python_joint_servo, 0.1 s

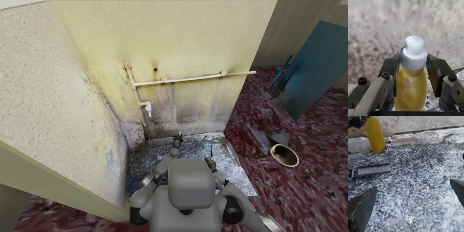R joints -85 39 22 137 61 -33 39, 420 -213 252, 80 13 -59, 15 -99 -1, 88. L joints 29 -87 15 -61 -27 5 -23, 750 -28 181, 95 -20 -26, -21 -98 0, 31. Camera -127 62 1368, 70 -2 -72, -1 -100 1
right.servo_j([-1.489, 0.687, 0.379, 2.387, 1.058, -0.572, 0.676])
right.gripper.move(0.088)
left.servo_j([0.498, -1.517, 0.261, -1.057, -0.480, 0.095, -0.409])
left.gripper.move(0.031)

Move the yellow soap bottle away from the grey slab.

left.servo_j([0.468, -1.496, 0.334, -1.035, -0.546, 0.063, -0.438])
left.gripper.move(0.000)
